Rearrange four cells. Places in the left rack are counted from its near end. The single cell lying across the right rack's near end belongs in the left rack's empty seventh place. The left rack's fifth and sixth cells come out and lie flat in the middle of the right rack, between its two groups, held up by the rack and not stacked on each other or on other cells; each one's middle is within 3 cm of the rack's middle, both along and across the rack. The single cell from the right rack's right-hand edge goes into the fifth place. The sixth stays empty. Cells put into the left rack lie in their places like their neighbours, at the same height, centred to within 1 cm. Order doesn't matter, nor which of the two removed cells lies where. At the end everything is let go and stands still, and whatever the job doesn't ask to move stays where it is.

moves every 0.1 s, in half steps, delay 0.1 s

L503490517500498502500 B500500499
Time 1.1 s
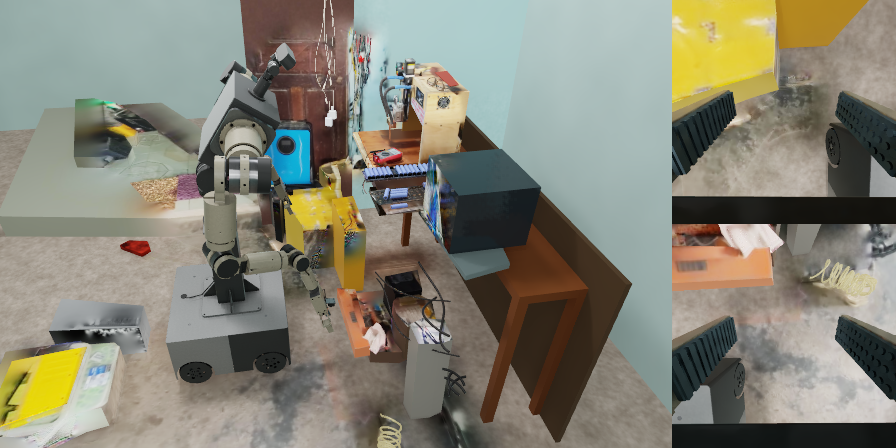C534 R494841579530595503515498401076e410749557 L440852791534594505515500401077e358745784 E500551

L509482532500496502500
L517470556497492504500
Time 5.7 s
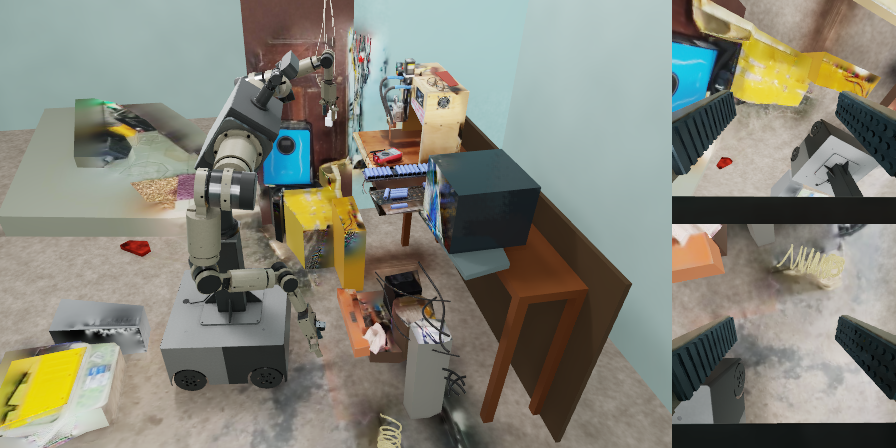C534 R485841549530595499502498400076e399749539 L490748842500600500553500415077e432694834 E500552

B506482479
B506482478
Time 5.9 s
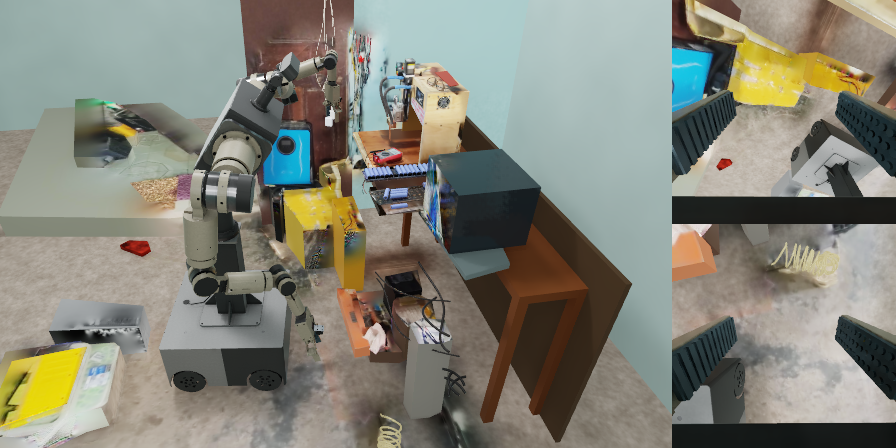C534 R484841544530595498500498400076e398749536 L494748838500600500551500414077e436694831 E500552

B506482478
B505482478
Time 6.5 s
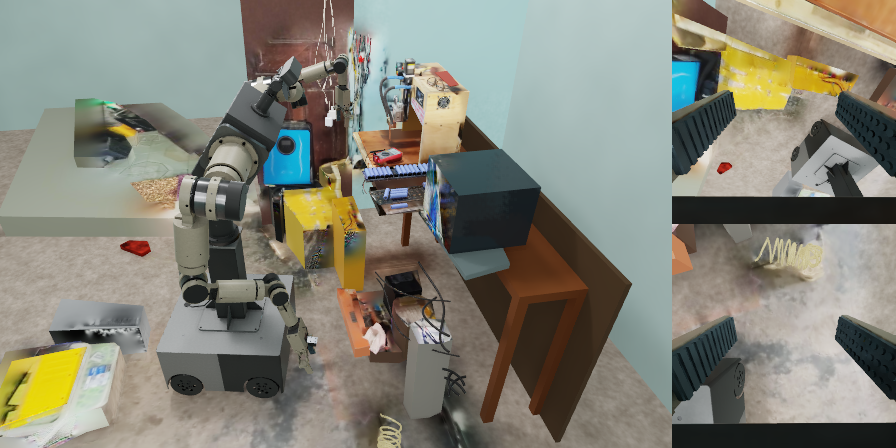C534 R478841531530595496493498400076e392749528 L507748824500600500546500411077e449694820 E500552

B505482479
B505482479
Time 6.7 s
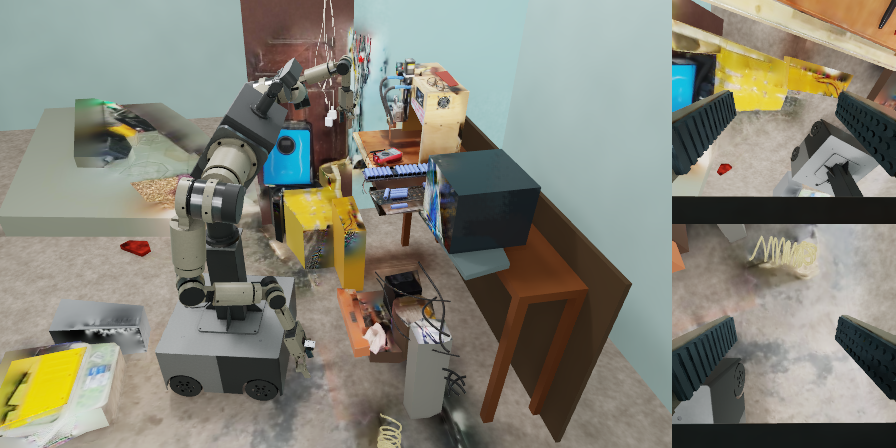C534 R476841527530595496491498400076e390749526 L510748819500600500544500410077e453694817 E500552

B505482479
B505482478
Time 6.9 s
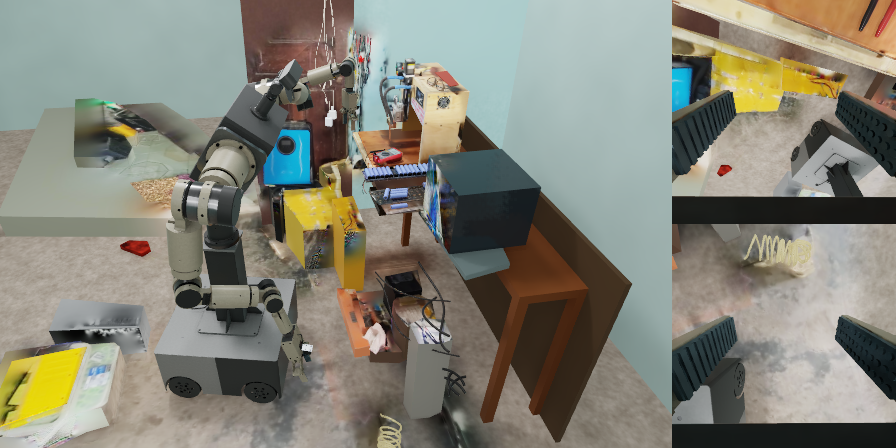C534 R474841522530595495489498401076e388749523 L515748813500600500542500409077e457694812 E500552

B505482479
B505482478
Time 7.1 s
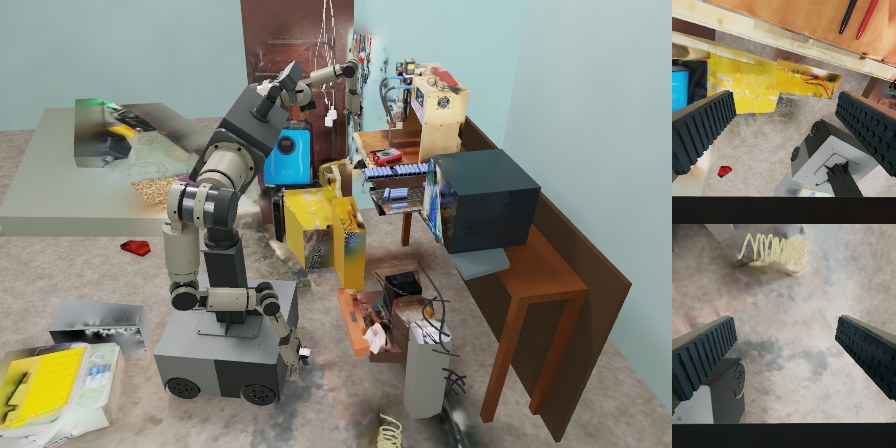C534 R473841519530595495488498401076e386749521 L518748809500600500541500409077e460694809 E500552

B504482479
B504482478
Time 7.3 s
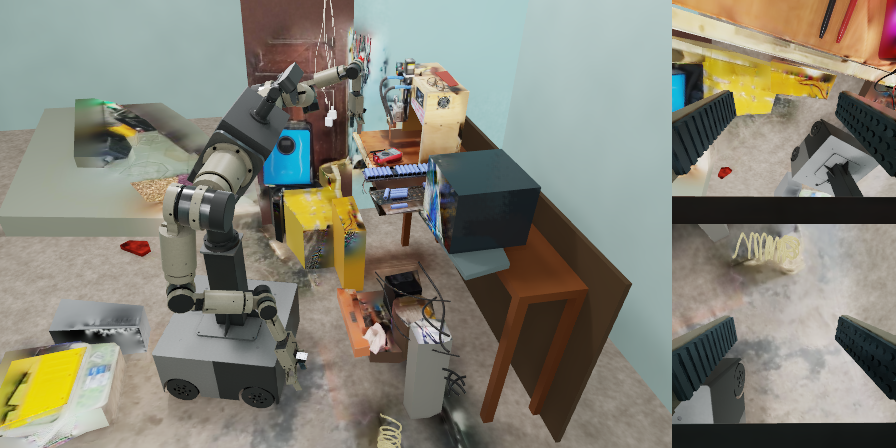C534 R470841514530595494485498401076e384749518 L523748803500600500538500408077e465694804 E500552

B504482478
B503482479
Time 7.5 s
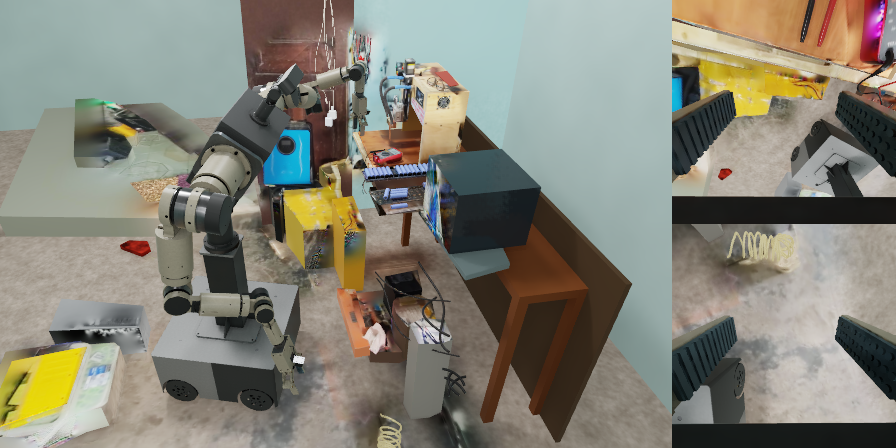C534 R468841511529595493484498401076e382749516 L526748799500600500537500407077e468694801 E500552

B503482479
B503482479
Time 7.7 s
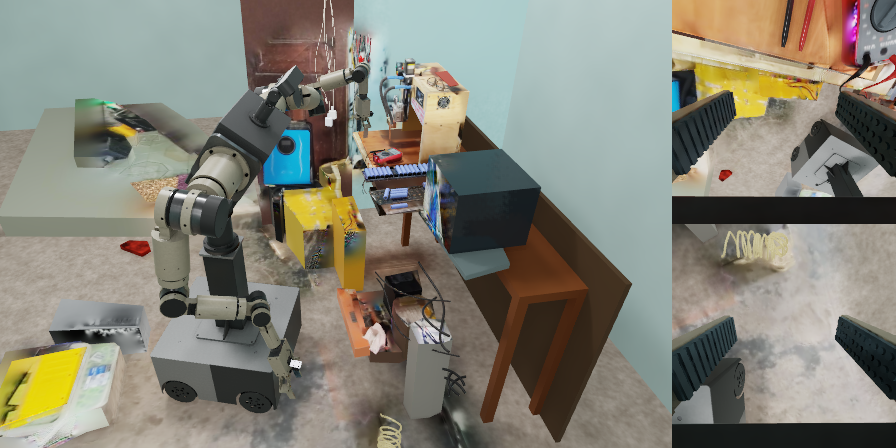C534 R466841506529595493481498402076e380749513 L530748792500600500535500406077e472694796 E500552

B503481479
B503481478
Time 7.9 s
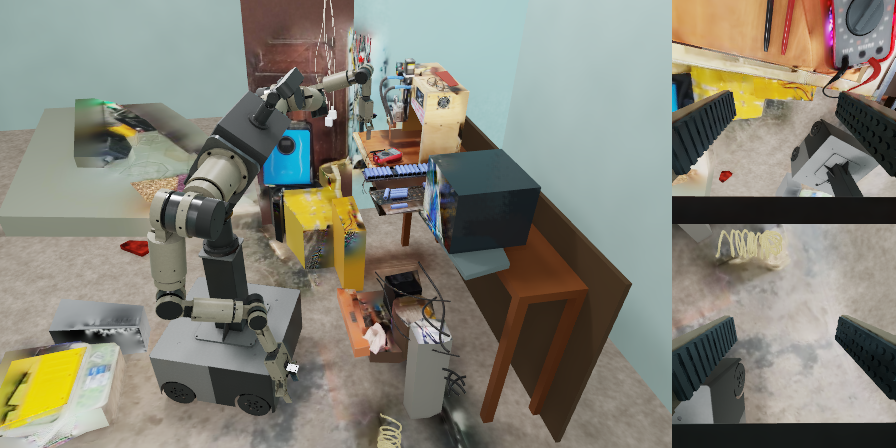C534 R464841503529595492480498402076e378749512 L533748788500600500533500406077e475694793 E500552

B502481478
B502481478
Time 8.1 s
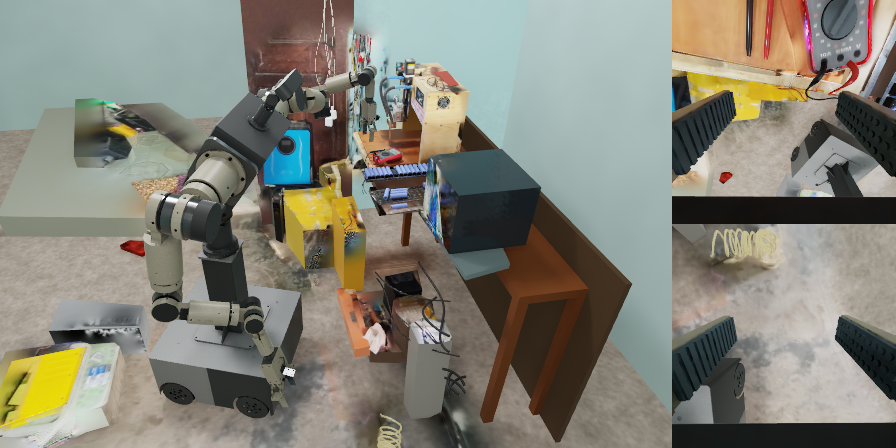C534 R461841498529595491477498403076e375749509 L537748782500600500531500405077e479694788 E500552

B502481479
B503481479
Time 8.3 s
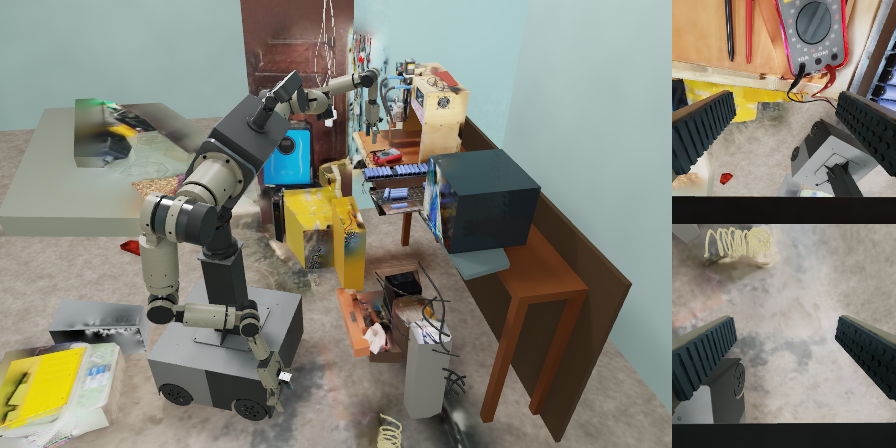C534 R459841495529595491476498403076e373749507 L539748777500600500529500404077e482694784 E500552

B503481479
B503481479
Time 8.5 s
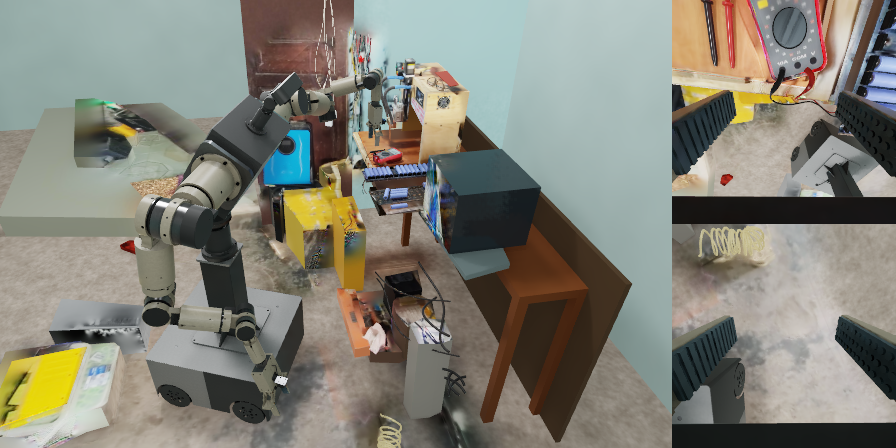C534 R456841490529595490473498404076e370749505 L543748771500600500527500404077e485694779 E500552

B502482479
B502482478
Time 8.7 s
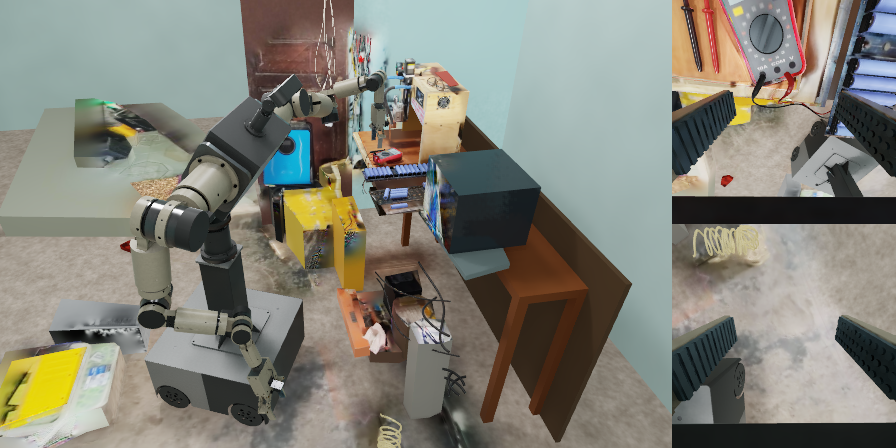C534 R453841486528595490471498404076e368749503 L546748765500600500525500403077e488694774 E500552

B502482478
B503481479
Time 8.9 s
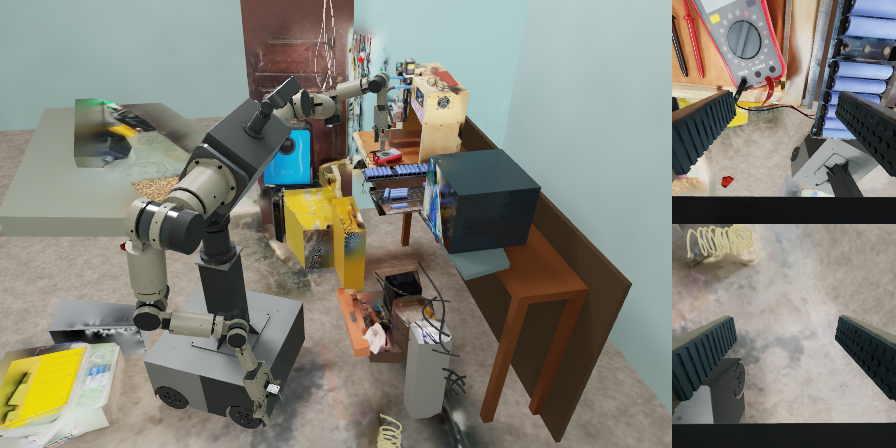C534 R450841483528595489469498405076e365749501 L548748759500600500523500403077e491694770 E500552

B503481479
B503481479
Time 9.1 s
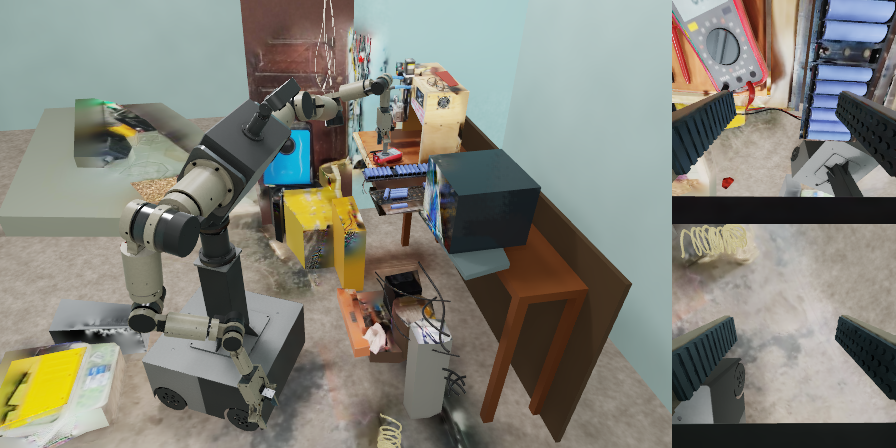C534 R447841479528595489468498405076e363749499 L551748754500600500521500402077e494694766 E500552

B503481479
B503481479
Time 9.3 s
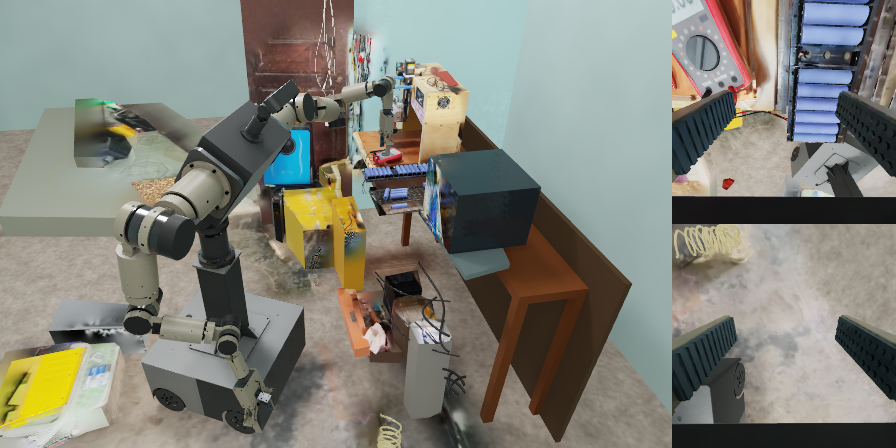C534 R445841476528595488466498406076e361749497 L553748749500600500520500402077e496694762 E500552

B502486484
B501491490
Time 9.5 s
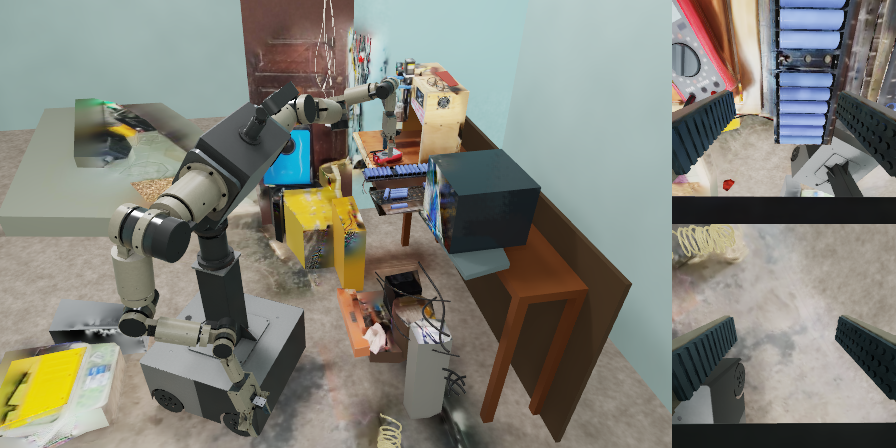C534 R442841473528595488464498407076e359749496 L555748744500600500518500402077e499694758 E500552

B500495494
hold
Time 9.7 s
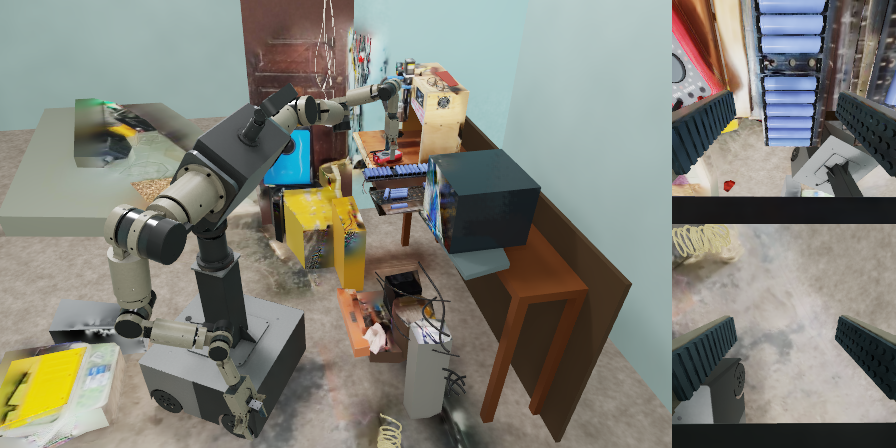C534 R439841470527595487463498407076e356749495 L558748739500600500516500401077e501694754 E500552

hold
hold
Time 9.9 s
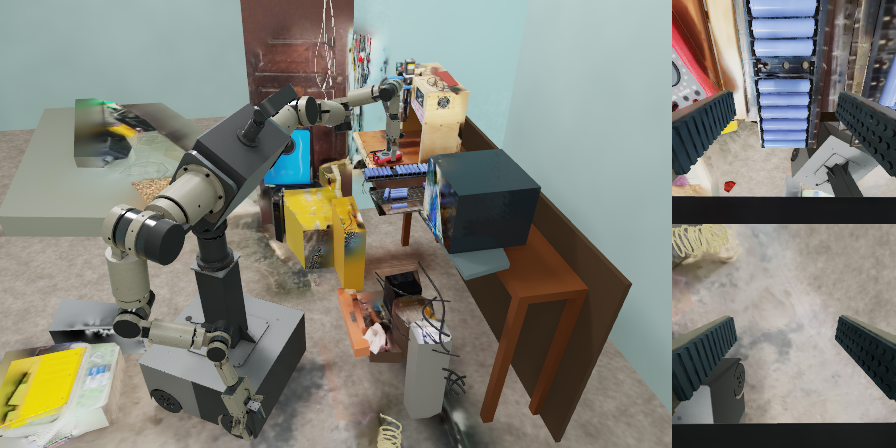C534 R439841470527595487462498407076e356749495 L558748738500600500515500401077e502694754 E500552

hold
hold
E761533
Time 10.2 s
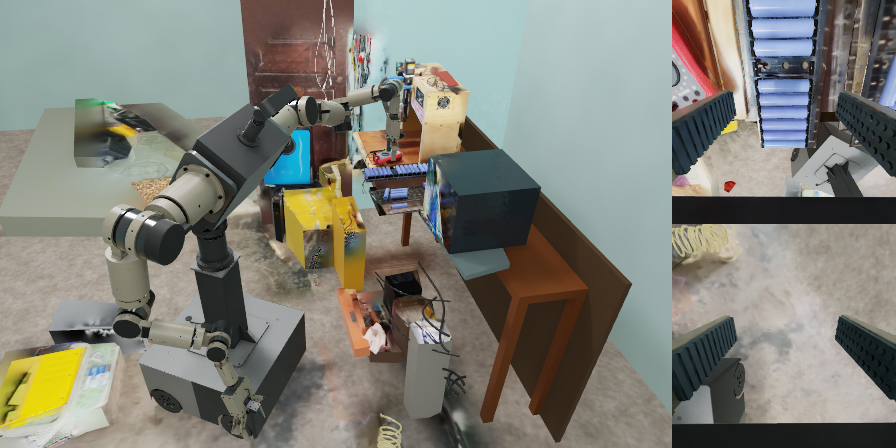C534 R439841470527595487462498407076e356749495 L558748738500600500515500401077e502694753 E502553

E761533
E716512
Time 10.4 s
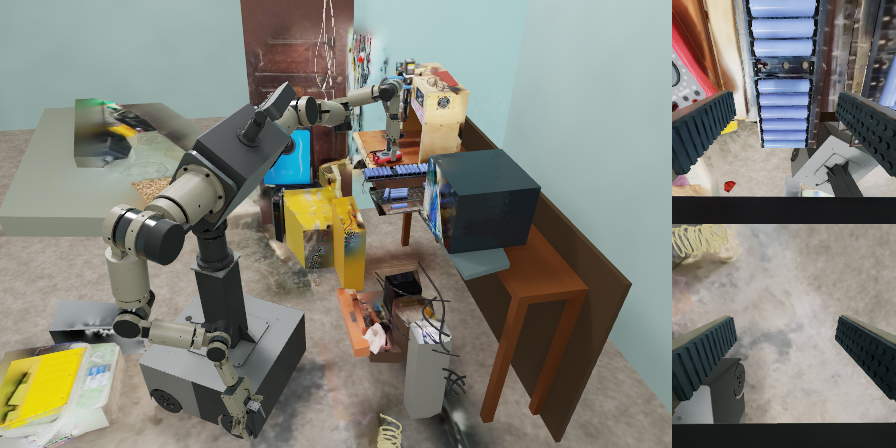C534 R439841470527595487462498407076e356749495 L558748738500600500515500401077e502694753 E516556

E645501
E573500
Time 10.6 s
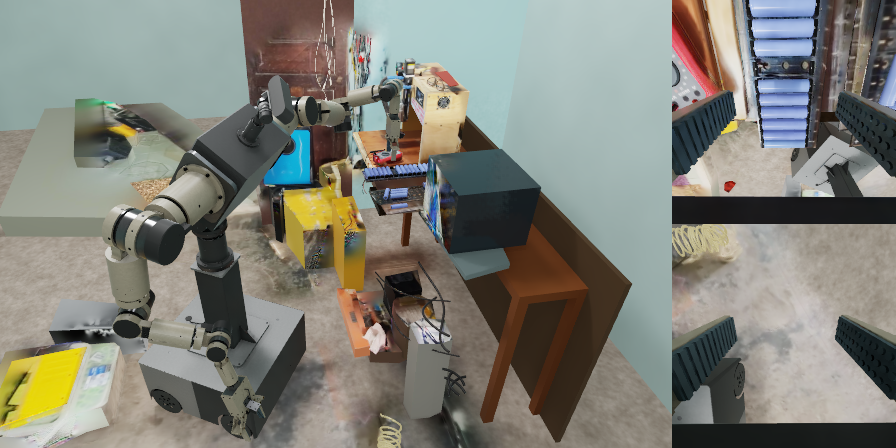C534 R439841470527595487462498407076e356749495 L558748738500600500515500401077e502694753 E545558

E518500
hold
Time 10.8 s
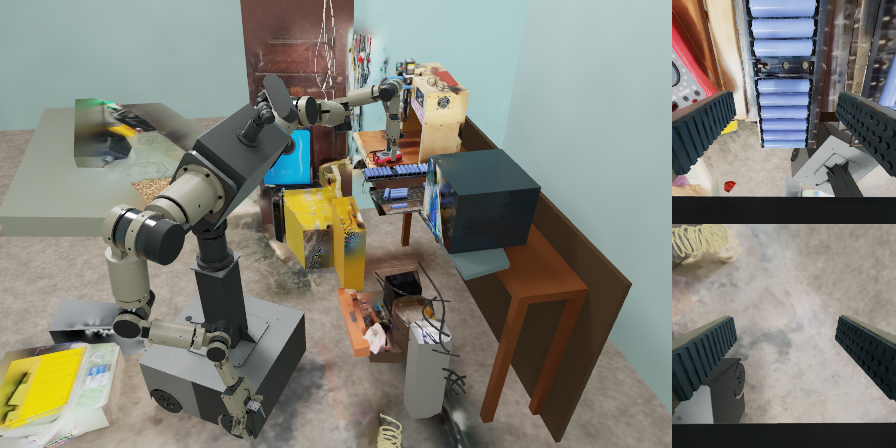C534 R439841470527595487462498407076e356749495 L558748738500600500515500401077e502694753 E552558

hold
L499510502
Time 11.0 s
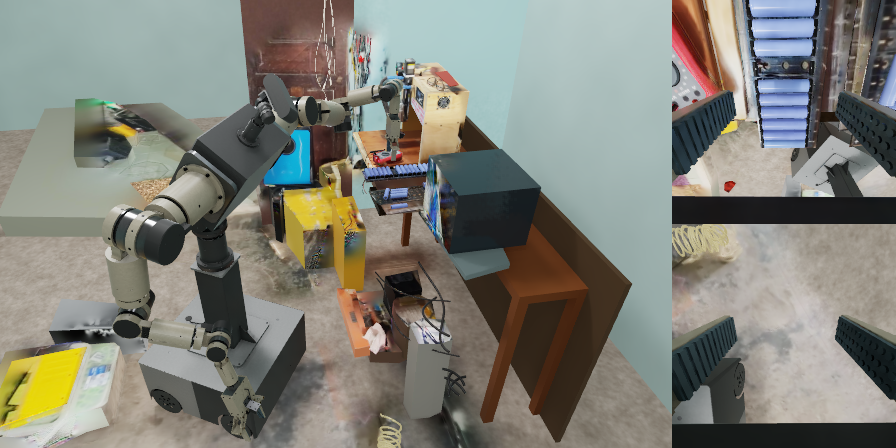C534 R439841470527595487462498407076e356749495 L558748738500600500515500401077e502694753 E552558

L499520502500498500500
L499536502
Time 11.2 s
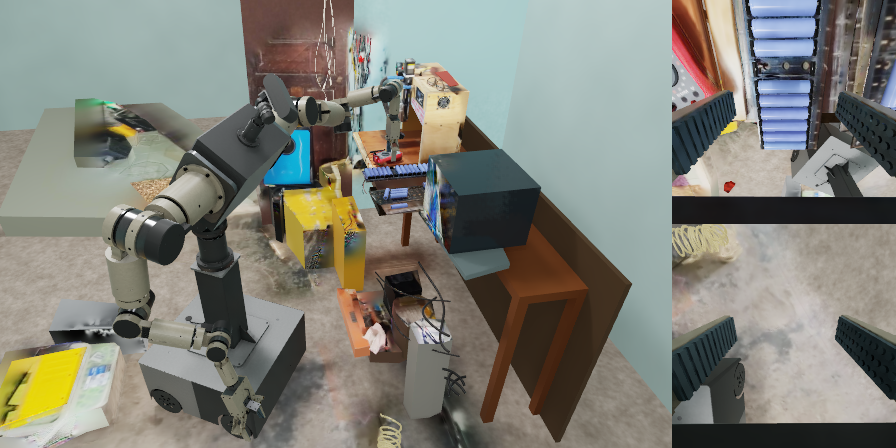C534 R439841470527595487462498407076e356749495 L558750739500600500516500401077e502696753 E552558

L501546503500498500500
L499538502
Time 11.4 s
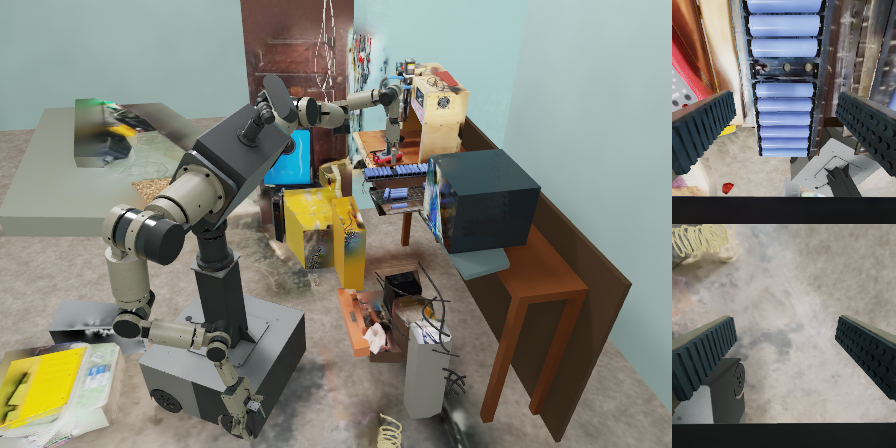C534 R439841470527595487462498407076e356749495 L558754739500600500517500401077e501698753 E552558

L497528501
L499514502
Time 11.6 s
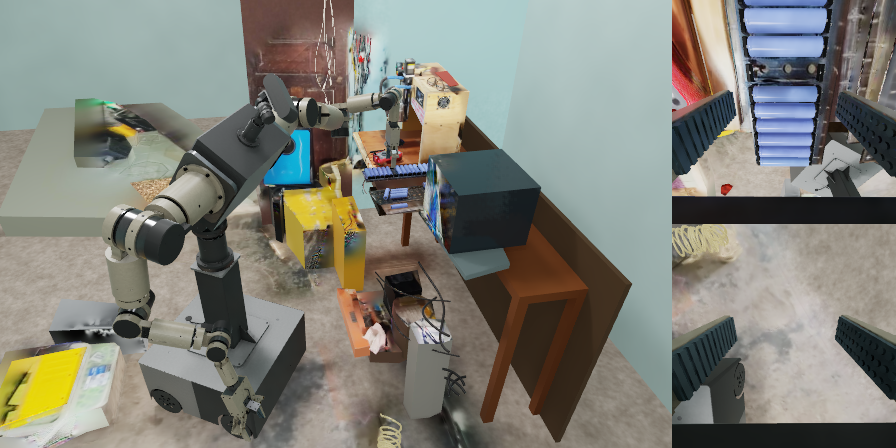C534 R439841470527595487462498407076e356749495 L558757739500600500517500401077e500700753 E552558

hold
hold
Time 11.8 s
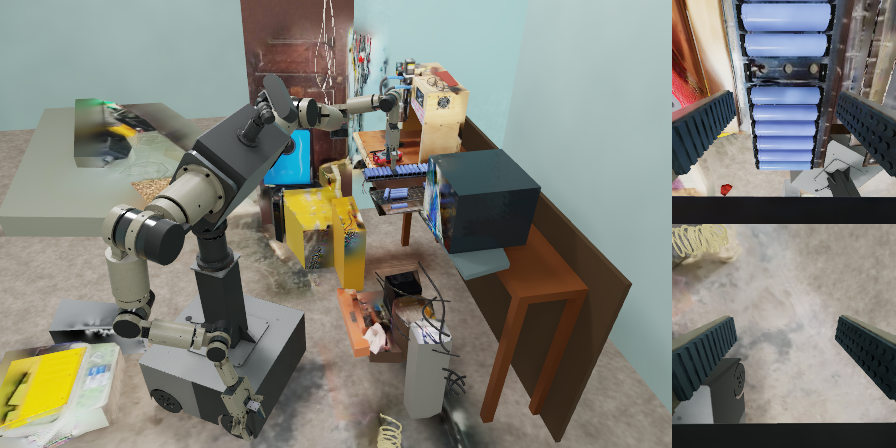C534 R439841470527595487462498407076e356749495 L558759739500600500517500401077e500701753 E552558

hold
L499512502
L497524501
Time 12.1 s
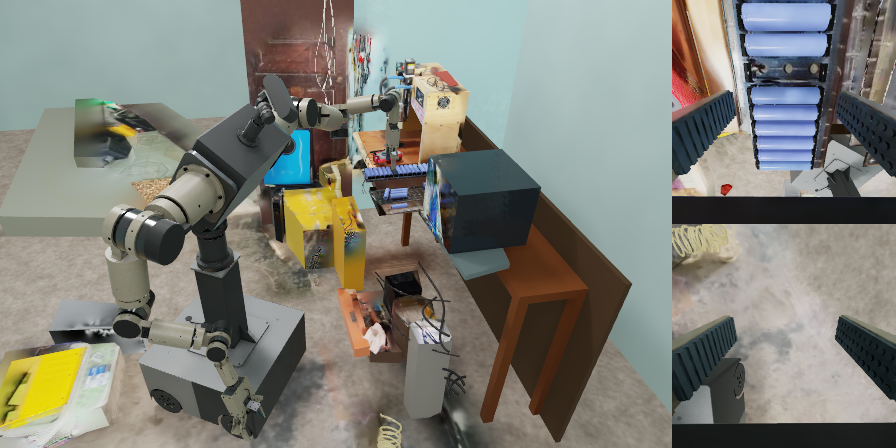C534 R439841470527595487462498407076e356749495 L558759739500600500517500401077e500701753 E552558

L498524499
L500520500
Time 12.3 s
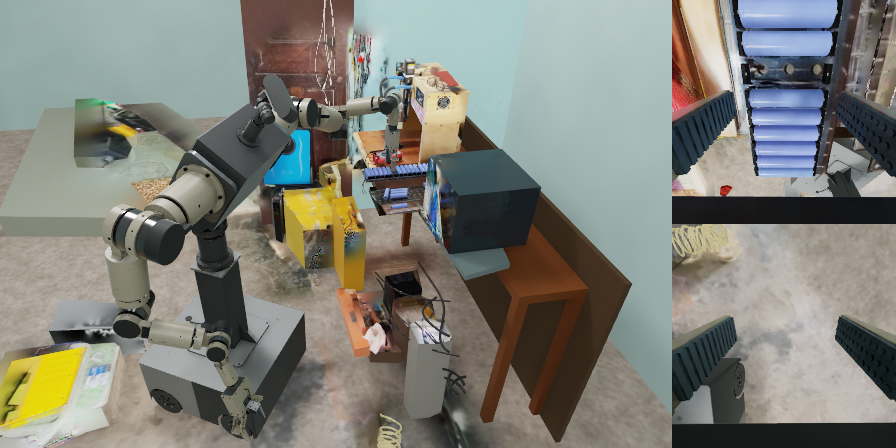C534 R439841470527595487462498407076e356749495 L558762739500600500517500401077e499703752 E552558

L497516501
L497512501
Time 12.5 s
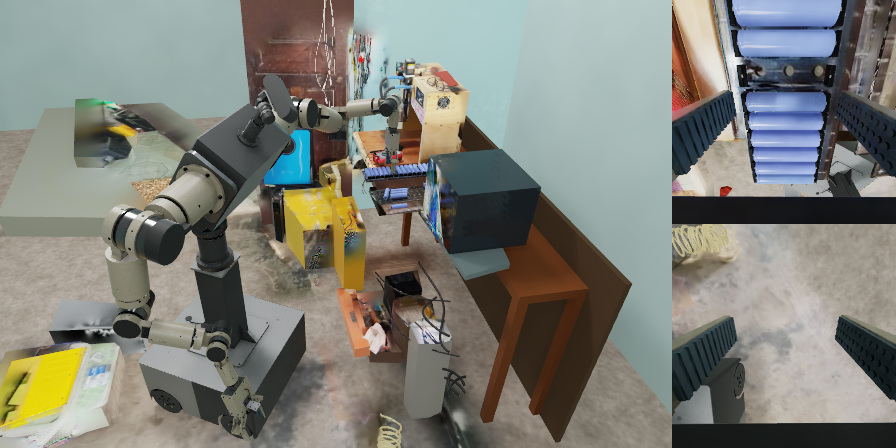C534 R439841470527595487462498407076e356749495 L558764739500600500517500401077e499704752 E552558

L500506500500498500478
L500502500500498500478
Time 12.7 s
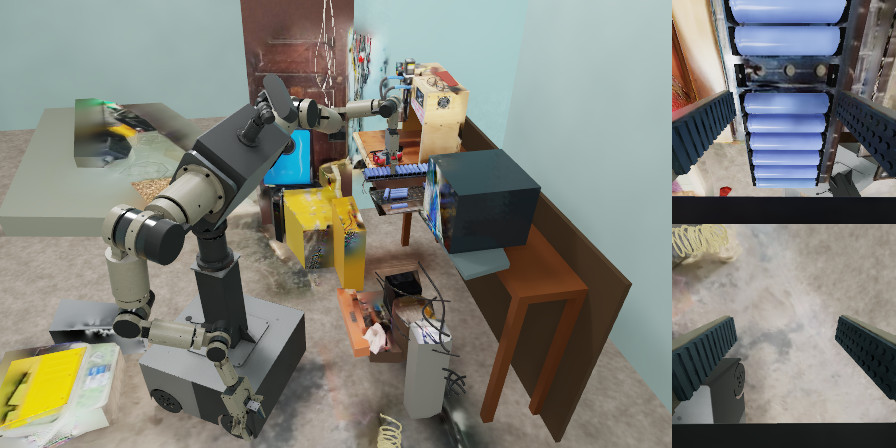C534 R439841470527595487462498407076e356749495 L558765739500600500517500401074e499704752 E552558

L500500500500500500484
L500500500500500500491
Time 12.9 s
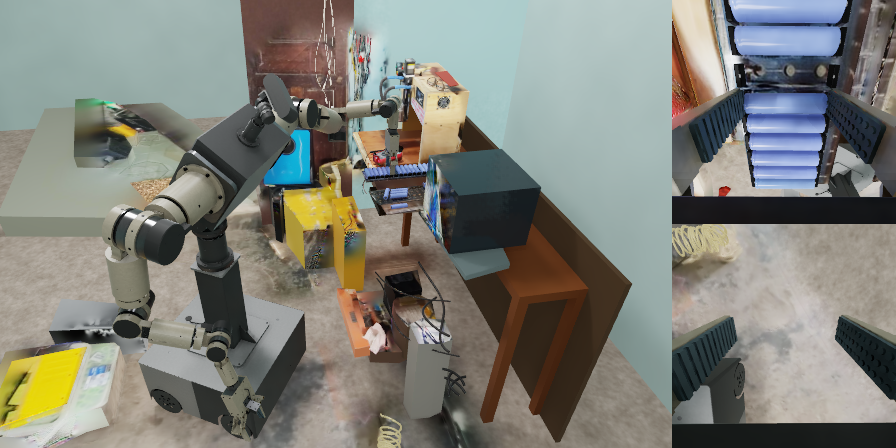C534 R439841470527595487462498407076e356749495 L558765739500600500518500402065e499704752 E552558

L499500502500500500490
L499500502500500500490
L500494500
L500486500
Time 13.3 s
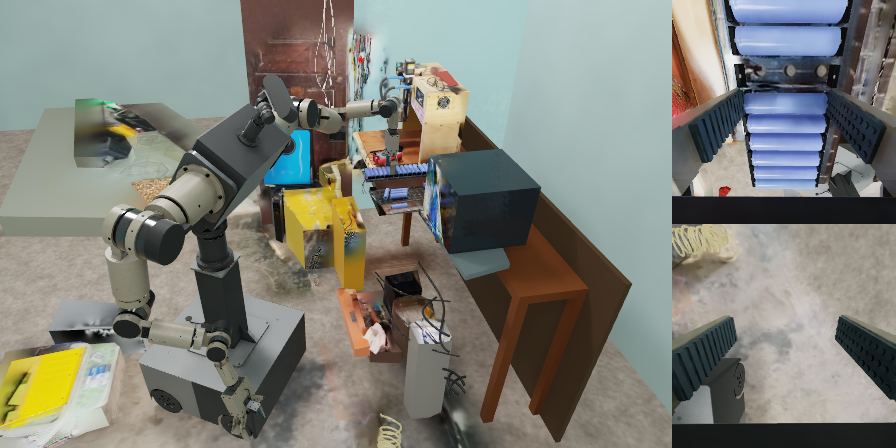C534 R439841470527595487462498407076e356749495 L558764739500600500517500402065e499704752 E552558

L500476500
L500468500
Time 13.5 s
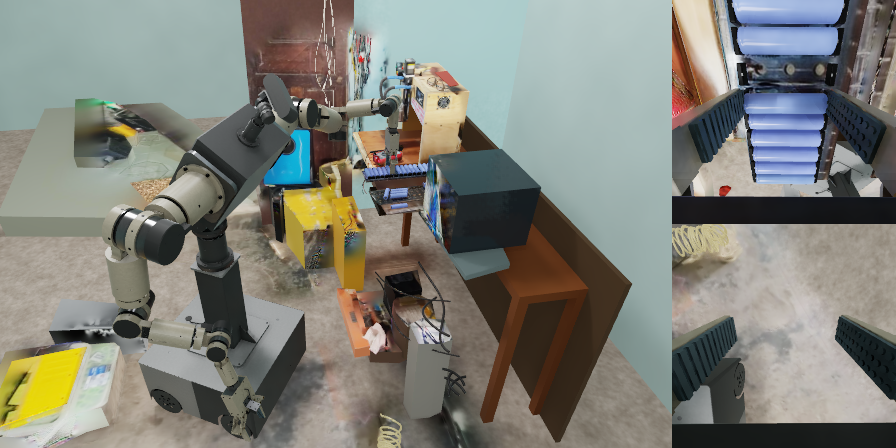C534 R439841470527595487462498407076e356749495 L558763739500600500517500402065e499703752 E552558

L502480501
L502494501
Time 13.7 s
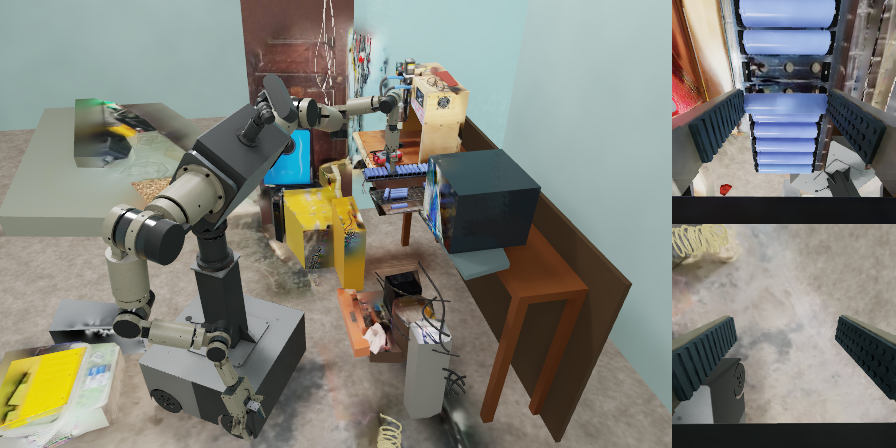C534 R439841470527595487462498407076e356749495 L558760739500600500517500402065e500702752 E552558

hold
hold
